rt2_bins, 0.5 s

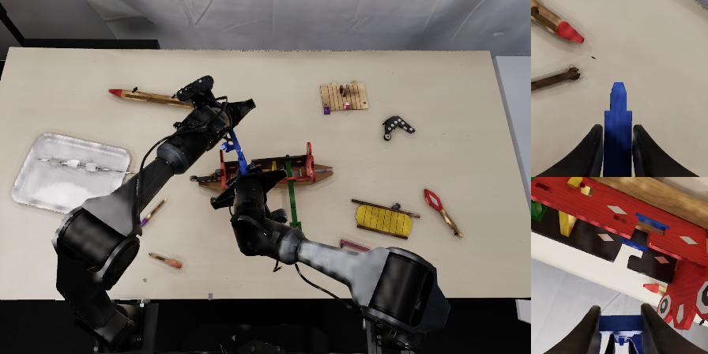R 309 25 141, 75 6 -66, -34 89 -30, 26. L 440 80 152, 55 -6 -83, 35 -89 30, 17. Camera 7 2 933, 34 -2 -94, 0 -100 2

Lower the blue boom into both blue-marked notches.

0 128 128 127 128 128 128 255 128 129 128 128 128 128 176
